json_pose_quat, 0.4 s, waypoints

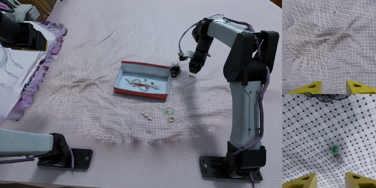R 461 -255 55, -2 -1 -100, 90 -43 -2, 26. L 278 360 310, 48 2 -87, 1 -100 -2, 22. Camera -69 -5 548, 59 6 -81, 6 -100 -3
{"right": {"position": [0.461, -0.255, 0.055], "rotation": [0.002, -0.844, -0.536, 0.012], "gripper": 0.026}, "left": {"position": [0.278, 0.360, 0.310], "rotation": [0.009, -0.968, -0.002, -0.250], "gripper": 0.022}}

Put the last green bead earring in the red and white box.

{"right": {"position": [0.467, -0.261, 0.057], "rotation": [0.001, -0.846, -0.533, 0.008], "gripper": 0.027}, "left": {"rotation": [0.008, -0.968, -0.002, -0.250], "gripper": 0.023}}
